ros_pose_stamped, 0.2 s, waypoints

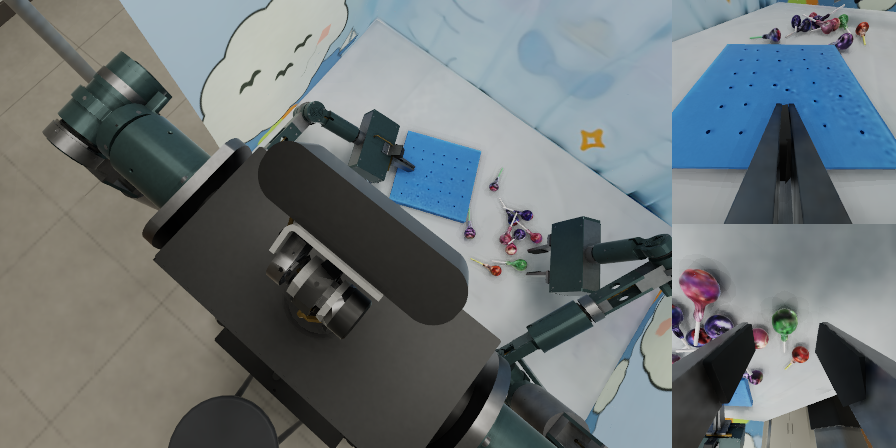R 394 -285 62, -14 23 -96, -86 -51 0, 47. L 404 87 31, 33 -78 -53, -92 -40 1, 0. Camera -12 -26 1006, 18 16 -97, 65 -76 0
right_pose: {position: {x: 0.3938, y: -0.2852, z: 0.0615}, orientation: {x: -0.862, y: 0.488, z: 0.118, w: 0.067}}
right_gripper: {position: 0.0470}
left_pose: {position: {x: 0.4036, y: 0.0866, z: 0.0312}, orientation: {x: 0.733, y: -0.479, z: 0.402, w: 0.267}}
left_gripper: {position: 0.0000}

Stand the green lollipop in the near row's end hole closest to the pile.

right_pose: {position: {x: 0.3927, y: -0.2827, z: 0.0527}, orientation: {x: -0.858, y: 0.495, z: 0.117, w: 0.067}}
right_gripper: {position: 0.0461}
left_pose: {position: {x: 0.4032, y: 0.0874, z: 0.0290}, orientation: {x: 0.735, y: -0.480, z: 0.399, w: 0.265}}
